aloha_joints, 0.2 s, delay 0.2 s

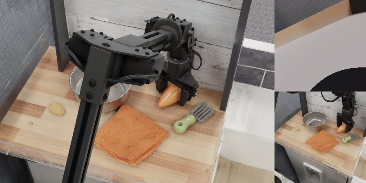R joints -6 35 -3 -1 58 15, 394 -44 19, -1 0 -100, -37 -93 1, 45. Camera -170 -163 684, 62 21 -76, 32 -95 0
[-0.111, 0.609, -0.053, -0.011, 1.019, 0.268, 0.88]

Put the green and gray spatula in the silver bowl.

[-0.117, 0.570, -0.062, -0.007, 1.059, 0.265, 0.89]
